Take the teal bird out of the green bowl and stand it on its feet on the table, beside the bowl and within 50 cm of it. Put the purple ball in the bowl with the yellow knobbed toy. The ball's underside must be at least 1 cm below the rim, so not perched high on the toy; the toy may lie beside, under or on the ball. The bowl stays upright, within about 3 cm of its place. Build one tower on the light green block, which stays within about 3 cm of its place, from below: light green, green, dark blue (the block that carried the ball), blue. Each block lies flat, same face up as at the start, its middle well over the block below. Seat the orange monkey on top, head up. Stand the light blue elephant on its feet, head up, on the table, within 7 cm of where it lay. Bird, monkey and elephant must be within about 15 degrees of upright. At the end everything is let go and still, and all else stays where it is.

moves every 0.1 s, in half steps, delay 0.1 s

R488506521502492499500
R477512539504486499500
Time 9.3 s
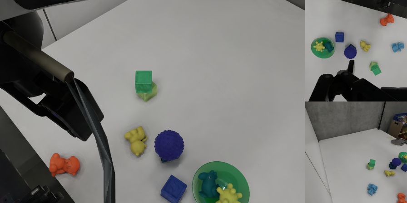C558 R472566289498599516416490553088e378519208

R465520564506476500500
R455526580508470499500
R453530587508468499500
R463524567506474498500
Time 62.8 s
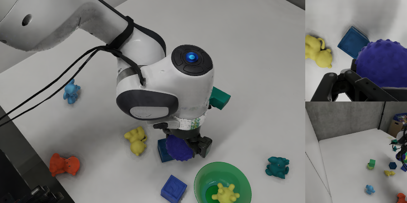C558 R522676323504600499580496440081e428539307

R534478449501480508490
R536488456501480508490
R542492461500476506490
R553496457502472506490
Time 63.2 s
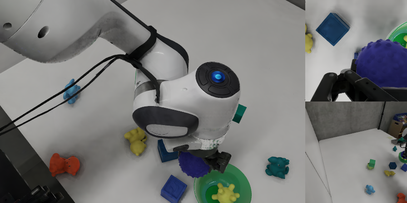C558 R529674312503600499586497449081e434537303

R546496468502478506490
R553502463502472506490
R559508461500464506490
R548508473500468506490
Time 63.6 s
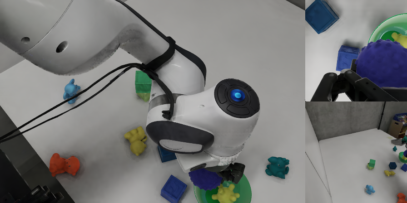C558 R535674306503600500591497459081e439538300

R535526484500478506490
R521540499499486504490
R513536508499492504490
R513540513499494503490
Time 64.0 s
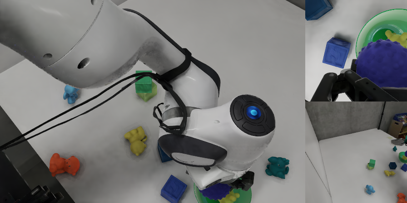C558 R539678301501600500596499471081e445540299

R517538513
R518536511
R520532510
R522528508
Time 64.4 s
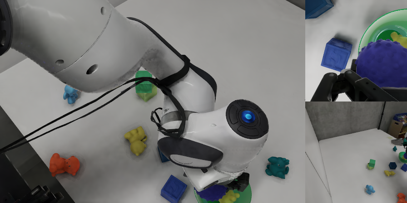C558 R538683301500600499596499473081e447543300

R522524509
R520522510
R520520510
R518520511
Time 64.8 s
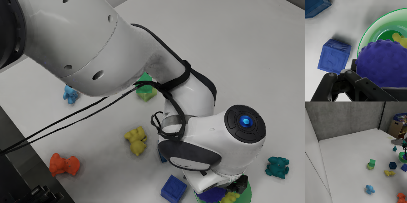C558 R538687301500600499596499473081e448546301

R518516511
R518512511
R516506511
R516504511
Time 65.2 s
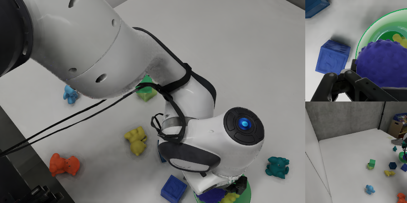C558 R539689301500600499596499473081e449547301

R516502509
R516502509
R513502508
R510502505
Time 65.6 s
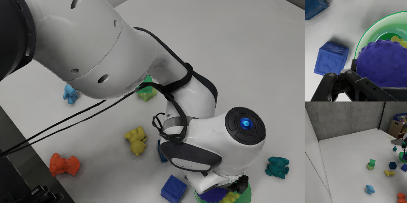C558 R540689302501600499596499473081e450548301

R503502503
hold
R496500501
R496500501
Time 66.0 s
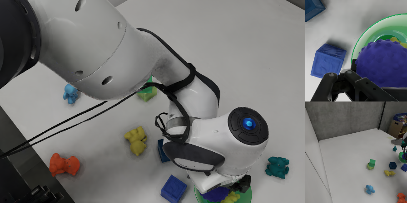C558 R541689302501600500596499473081e451548301

R496500499
hold
hold
hold
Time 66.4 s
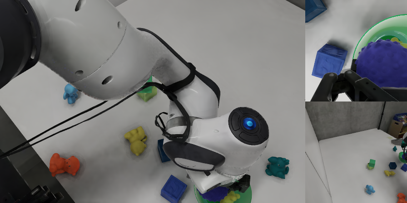C558 R541689302501600500596499473081e451548301

hold
R499498498500502500514
R499498498500500500508
R499498498500500500508
hold
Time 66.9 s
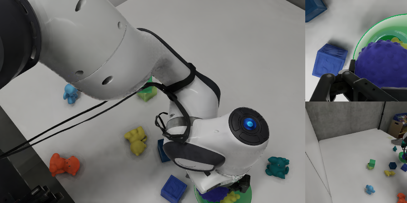C558 R541689302500600500596500473087e451548301

hold
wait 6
R500484500
R500470500
R498440501
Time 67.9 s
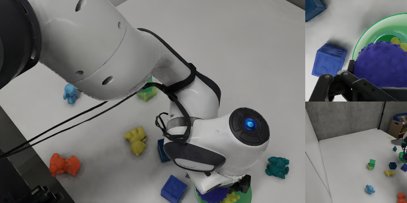C558 R541689302500600500596500473088e450548301

R496412506
R485390513501496502500
R472380518501496502500
R449402536499488503500
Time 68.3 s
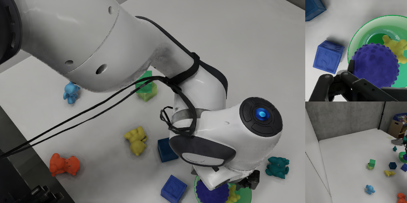C558 R543681302501600500597499474088e448545300

R429426553499478503500
R422450558499476503500
R417480561499472503500
R419502561498468501500
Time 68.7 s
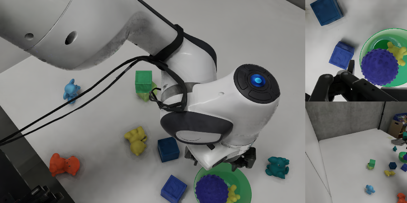C558 R537668310500600501599500485088e440536298

R427512554498468501500
R432526556499466498500
R437534557499466496500
R441538556501466496500
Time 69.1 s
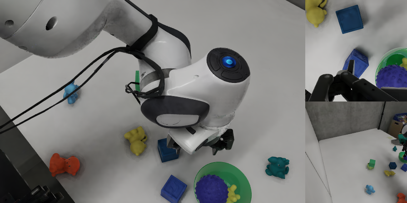C558 R527671320498600500600502500088e436535300

R442536555501468496500
R449534551501470496500
R458530544499474496500
R466526537498478494500
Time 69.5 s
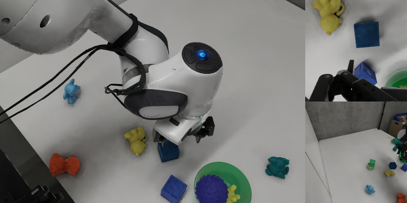C558 R519676328498600501599502515088e434535301

R475522527498482494500
R485526518498486494500
R491528511498490494500
R496528506498492494500
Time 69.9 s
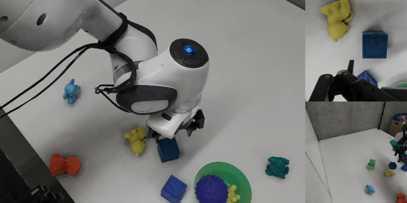C558 R515679333498600500597502523088e433536303

R499528504500494494500
R500528506500496494500
R501528508
R501528508
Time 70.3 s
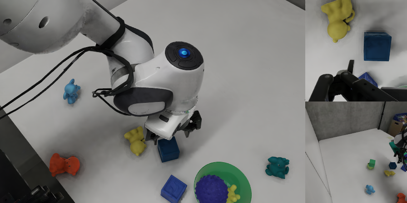C558 R514682333498600499597502525088e433538304

R503522509
R505516509
R507510508e512504498
R509508509e511502496
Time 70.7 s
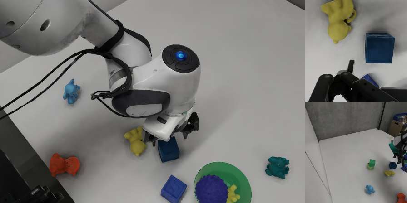C558 R513684333499600499597502525088e433539305

R509506508
R506504506
R504502505
hold
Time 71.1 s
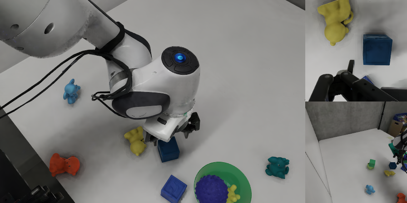C558 R514685334500600500597500525088e434539304

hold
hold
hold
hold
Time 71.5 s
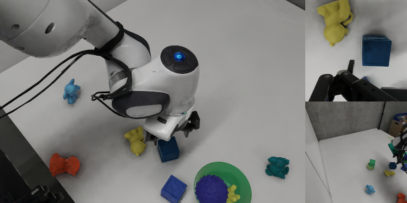C558 R514685334500600500597500526088e434539304

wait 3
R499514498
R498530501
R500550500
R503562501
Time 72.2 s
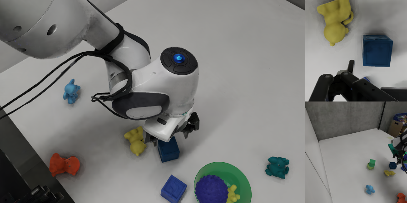C558 R513687334500600500596500526088e435540305

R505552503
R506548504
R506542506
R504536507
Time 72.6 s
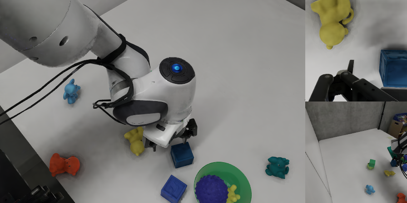C558 R513694333500600498597500526088e438545307

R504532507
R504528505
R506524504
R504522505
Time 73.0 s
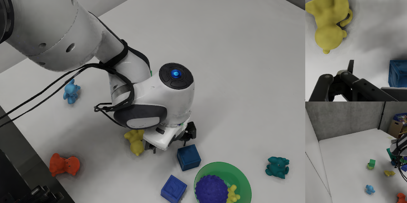C558 R513698334500600498597500525088e439548308

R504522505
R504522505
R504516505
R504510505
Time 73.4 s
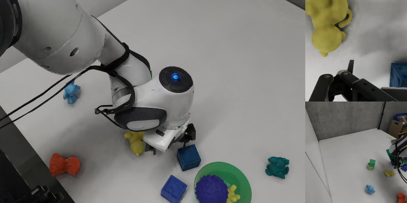C558 R513702334500600498597500525088e440550309

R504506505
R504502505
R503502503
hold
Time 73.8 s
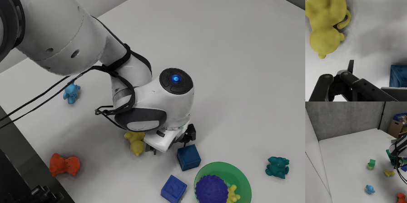C558 R514702334500600499597500525088e440551309

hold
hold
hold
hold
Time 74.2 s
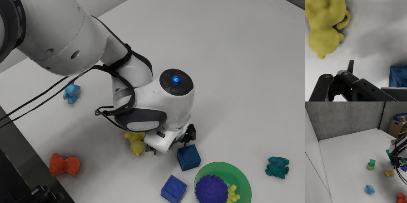C558 R514703334500600500597500526088e440551309

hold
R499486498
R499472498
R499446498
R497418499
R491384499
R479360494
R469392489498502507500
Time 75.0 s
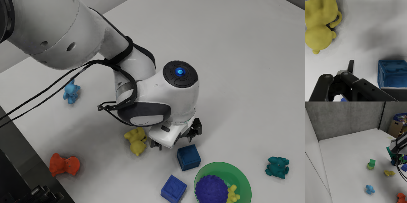C558 R518694336503600501596497527088e439548308

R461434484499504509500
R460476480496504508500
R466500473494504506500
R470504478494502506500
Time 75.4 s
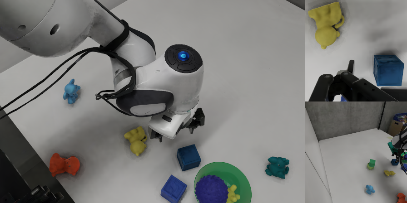C558 R517685337502600502596497526088e435541305

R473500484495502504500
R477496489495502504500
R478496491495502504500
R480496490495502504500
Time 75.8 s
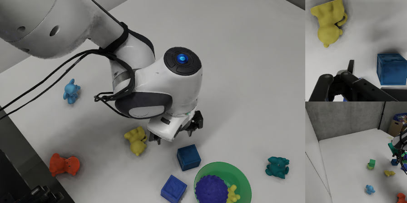C558 R516686335502600502596498526088e435541305

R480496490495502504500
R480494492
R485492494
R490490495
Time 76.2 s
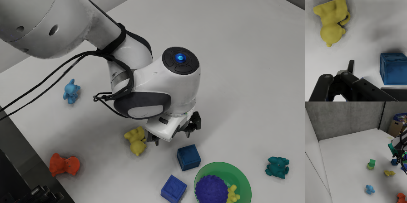C558 R515686335501600500597499526088e435541305

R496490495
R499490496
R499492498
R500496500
